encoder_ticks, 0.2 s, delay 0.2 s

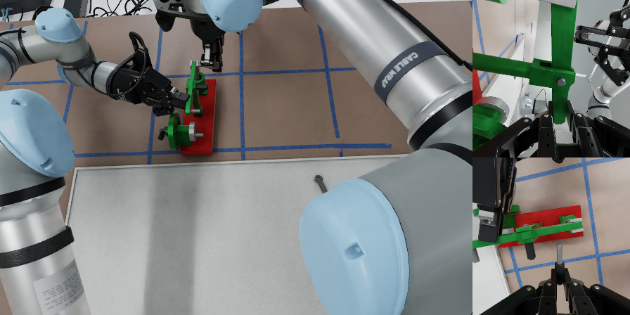R joints 113 -45 50 -94 -91 -56, 681 49 177, -1 -2 -100, 98 -19 -1, 12. L joints -80 -146 -61 -159 34 84, 601 125 155, -38 -92 7, 20 -1 98, 20. Camera 176 -4 792, 41 2 -91, -2 -100 -4
3330,1534,2615,976,1011,1406,12,1143,390,1358,239,2430,3004,20

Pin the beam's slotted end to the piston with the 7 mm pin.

3321,1567,2574,981,1007,1305,0,1143,390,1358,239,2430,3004,0
